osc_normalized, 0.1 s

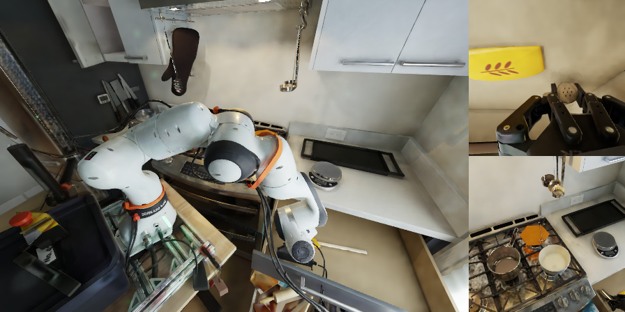R 451 -381 -155, 61 34 -71, -47 88 2, 32. Camera -74 -518 648, 58 57 -59, 69 -73 -2

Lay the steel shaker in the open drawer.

[0.003, -0.005, 0.012, -0.006, -0.024, 0.017, 1.00]
